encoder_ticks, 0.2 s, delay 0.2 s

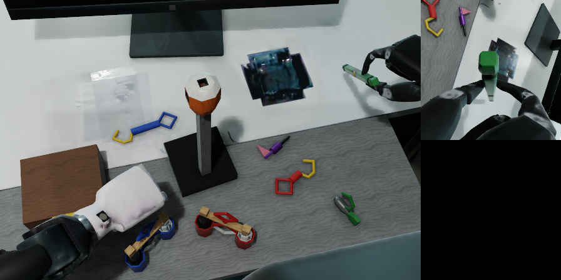R joints -42 -65 38 5 -5 -7 6, 526 -288 213, 39 47 -79, 77 30 56, 13, tips 3 92 172, 5 131 183, -7 91 119, -27 92 121, -46 95 119. L joints -60 60 -75 -21 43 1 -7, 407 128 109, 24 -11 -97, 31 -93 18, 0, tips 14 113 161, 16 140 167, 22 103 108, 41 105 108, 58 110 104. Camera 107 80 868, 47 -10 -88, -20 -98 0
1566,1307,2484,2107,1992,1971,2112,13,3,92,172,5,131,183,-7,91,119,-27,92,121,-46,95,119,1371,2728,1200,1804,2535,2058,1970,0,14,113,161,16,140,167,22,103,108,41,105,108,58,110,104

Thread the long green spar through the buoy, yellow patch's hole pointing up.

1562,1372,2429,2192,2294,1965,2213,1,3,92,172,5,131,183,-7,91,119,-27,92,121,-46,95,119,1371,2728,1200,1804,2535,2058,1970,0,14,112,161,16,139,166,22,103,108,41,105,108,58,110,104
